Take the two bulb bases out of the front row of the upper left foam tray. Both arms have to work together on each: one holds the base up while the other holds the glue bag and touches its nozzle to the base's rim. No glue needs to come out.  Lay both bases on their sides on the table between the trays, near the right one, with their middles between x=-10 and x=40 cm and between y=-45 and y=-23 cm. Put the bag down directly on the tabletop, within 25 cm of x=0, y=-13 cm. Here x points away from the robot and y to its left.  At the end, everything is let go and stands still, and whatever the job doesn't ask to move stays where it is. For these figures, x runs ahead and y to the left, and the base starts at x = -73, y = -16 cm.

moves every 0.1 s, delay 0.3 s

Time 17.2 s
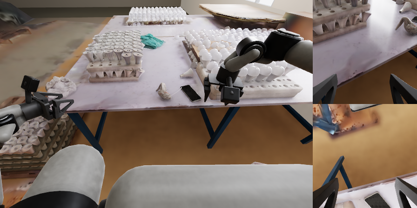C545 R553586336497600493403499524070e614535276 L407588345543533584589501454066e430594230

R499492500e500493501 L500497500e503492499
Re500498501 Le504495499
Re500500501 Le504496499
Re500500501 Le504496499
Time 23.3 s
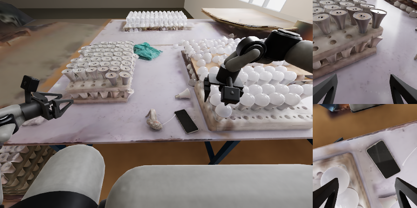C545 R552585336497600493403499524070e614535275 L407588345543534584589501454066e430593230

B518492501
B518492501
B518493501
B518493502
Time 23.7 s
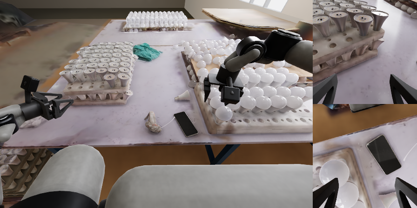C545 R552585336497600493403499524070e614535275 L407588345543534584589501454066e430593230

B518493502
B518492502
B518492501
B518492501
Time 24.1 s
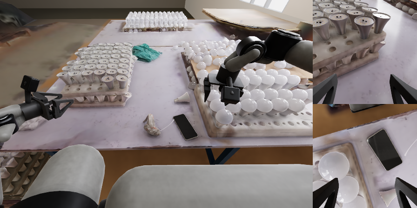C545 R552585336497600493403499524070e614535275 L407588345543534584589501454066e430593230

B518492501
B518492502
B518492502
B518492501
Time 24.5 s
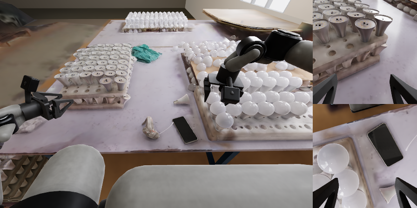C545 R552585336497600493403499524070e614535275 L407588345543534584589501454066e430593230

B518493501
B517493501
B517493502
B517492502
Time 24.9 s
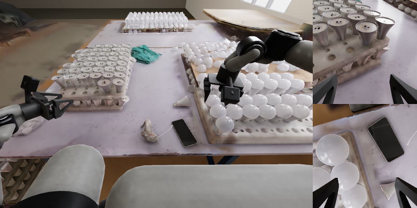C545 R552585336497600493403499524070e614535275 L407588345543534584589501454066e430593230

B518492501
B518492501
B518492501
B518492502
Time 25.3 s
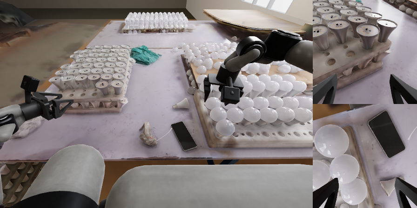C545 R552585336497600493403499524070e614535275 L407588345543534584589501454066e430593230

B518493502
B518493502
B518493501
B518492501
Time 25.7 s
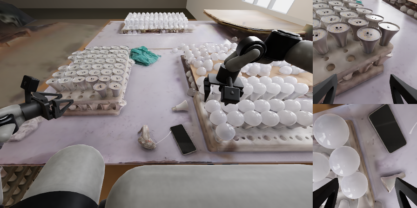C545 R552585336497600493403499524070e614535275 L407588345543534584589501454066e430593230

B518492501
B518492501
B518492502
B518492502
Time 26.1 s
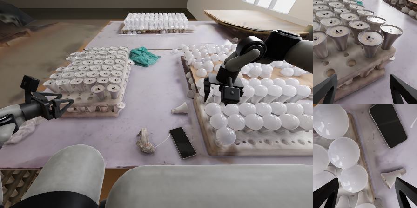C545 R552585336497600493403499524070e614535275 L407588345543534584589501454066e430593230

B518492502
B513494501
B508496500
hold
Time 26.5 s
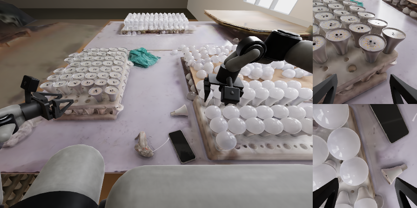C545 R552585336497600493403499524070e614535275 L407588345543534584589501454066e429593229

hold
hold
hold
R489501496500499499500 L501501500501500499500
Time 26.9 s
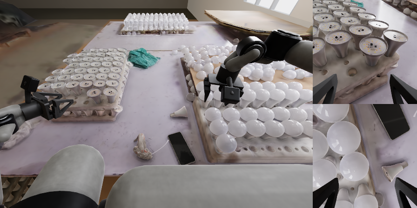C545 R552585336497600493403499524070e614535276 L407588345543534584589501454066e430593230

R478502492500497499500 L502504501
R459503485501494500500 L503508502502500499500
R449503483502493500500e488499517 L503509502502500499500
R442504481503492500500e482501523 L502512502502499498500
R440503485505492501500 L502514502502499498500
R438508488504491501500 L502517502503499498500
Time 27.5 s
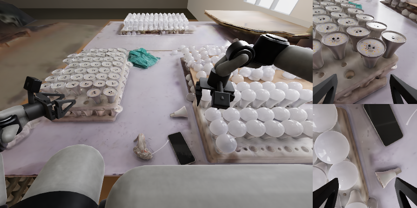C545 R543588331499600491402500520070e612538279 L409589346544532584588501453066e431594230

R438515485502491501500e467514533 L502517501503499498500
R439520488502492501500e463510533 L502517501503499498500
R442520495504492501500 L501516502502499498500
R442525498503492501500 L501514502502499498500
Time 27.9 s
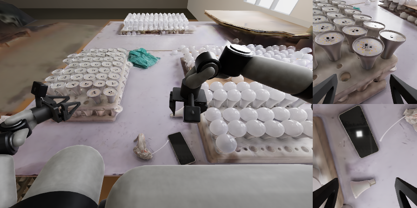C545 R520593324500600495400500509070e603543289 L411594348546527585588501452066e433596229

R443530495502492501500e453510527 L500512501
R448530495501494501500e455501522 L500511501502499499500
R454524500503494500500 L500510501
R463514504504496501500 L499509500
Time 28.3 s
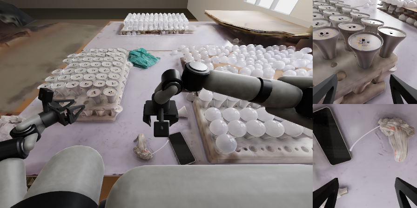C545 R496606320500600496400500498070e585550301 L413599349547522586588500452066e436598229

R472512498502496501500e474492510 L498506500501499500500
R486507496e485488506 L498505500
R495499503 L498505499
R496494504 L497502499
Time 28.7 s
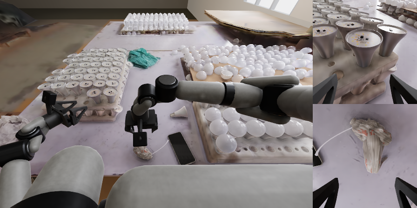C545 R481615319500600499400500491070e573551306 L414601350547520586588501452066e437599229

R498497501 L497502499
R498497500 L497503499
R498497500 L497502499
R499498500 L498502499
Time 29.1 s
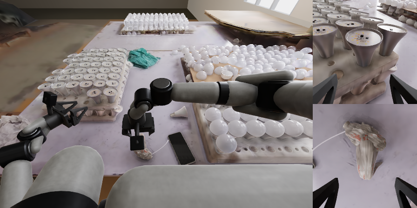C545 R481616319500600500400500490070e570550307 L414602350547520586588500452066e437599229

hold
hold
hold
hold
R500508500 L504502508
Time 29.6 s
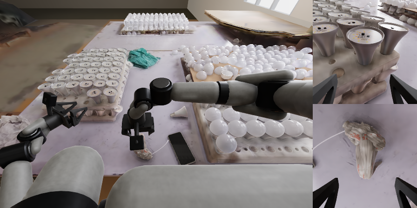C545 R481616319500600500400500490070e570550307 L414603349546520586588500453066e437599230

R501517500500501500500 L508505515
R502529500e496501500 L514505525
R502538497e494504499 L516500532
R502536500 L517500533
R498530502 L514499531
R499525499 L510497524
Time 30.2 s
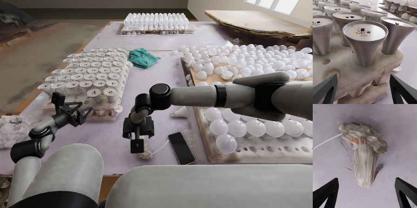C545 R481624319500600499400500491070e569551307 L418608355546521586588499453066e437600233

R500521496 L508495519
R499511498499499501460 L503495511501500500460
R499504498499499501460 L501496505501500500460
R500501498500499501460 L500495502501500500466
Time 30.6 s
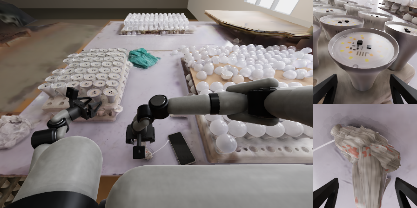C545 R481635320500600500400500493070e566555307 L423610366546521586588499453066e436600240

R500501498500500500473 L500495502501500500477
R500501499500500500479 L500496502501501500477
R501501499500499500479 L500496502501501500477
R501500500500499500479 L501496502
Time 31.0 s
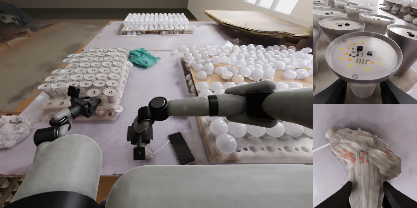C545 R481636320500600500400500492032e566556306 L424609367546521586588499453041e436600241

L501496501
L501496501
L501496501
L500496501
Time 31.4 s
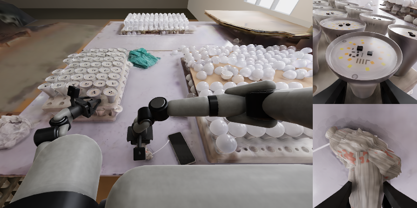C545 R481637320500600500400500492032e566556306 L423609367546520586588500453041e436600242

L500497501
L500498501
L500498500
hold
